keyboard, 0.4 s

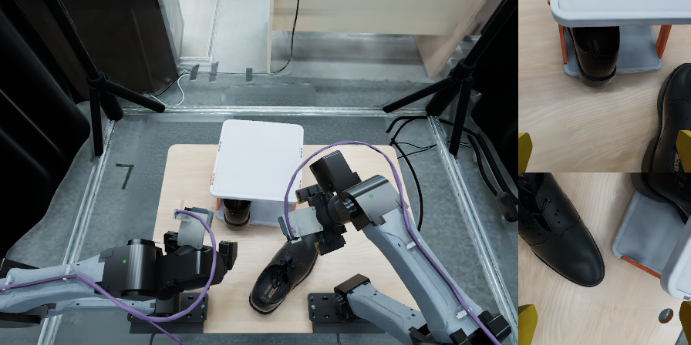R 124 678 268, -27 95 19, -34 -27 90, 93. L -106 680 224, 29 71 65, 96 -18 -24, 93. Camera 892, 1 86 51, 100 -1 0

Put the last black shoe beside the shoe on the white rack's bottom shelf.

R> d20 r17 w25 i3 e8 j1 L> d37 f15 s31 i4 e8 l3
